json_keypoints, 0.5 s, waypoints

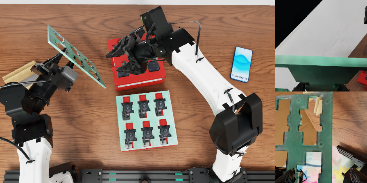R 349 100 249, -10 85 -51, -41 -50 -76, 55. L 334 222 327, 88 -48 -2, -36 -62 -70, 27. Camera 31 31 903, 32 0 -95, -1 -100 0
{"right": {"points": [361.2, -2.2, 310.8, 364.6, 118.9, 277.6, 333.7, 81.4, 221.1]}, "left": {"points": [229.0, 279.9, 329.3, 325.7, 207.6, 310.1, 342.6, 236.9, 343.1]}}

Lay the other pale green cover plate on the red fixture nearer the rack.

{"right": {"points": [357.2, 17.2, 308.9, 357.5, 139.1, 278.3, 324.7, 102.0, 222.0]}, "left": {"points": [219.9, 268.3, 312.1, 310.8, 190.3, 299.9, 319.6, 200.7, 314.5]}}
